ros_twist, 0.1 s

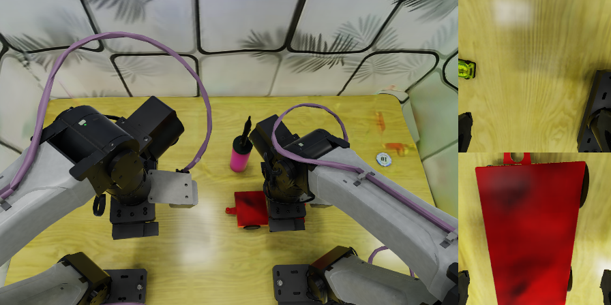R 158 -141 85, -2 -1 -100, -100 -4 2, 90. L 141 119 171, 0 0 -100, -100 -8 0, 89. Camera 6 -2 700, 40 -6 -91, -3 -100 5

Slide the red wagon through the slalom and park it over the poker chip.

right_twist: {linear: {x: -0.003, y: -0.004, z: -0.034}, angular: {x: 0.00, y: 0.00, z: 0.00}}
right_gripper: {position: 0.090}
left_twist: {linear: {x: 0.000, y: 0.000, z: 0.000}, angular: {x: 0.00, y: 0.00, z: 0.00}}
left_gripper: {position: 0.090}
